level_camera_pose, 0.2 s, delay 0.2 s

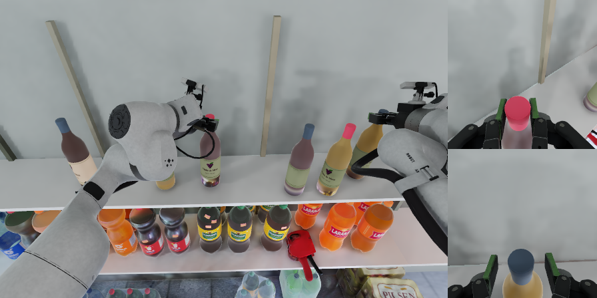R 527 446 696, -2 42 91, 100 0 2, 60. L -49 426 649, 48 48 73, 84 0 -55, 29. Camera 710, -1 64 77, 100 1 0
R632611424498542591600500502060 L488607412548548573584500445029

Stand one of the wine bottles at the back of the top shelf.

L503600426548543577585500447000
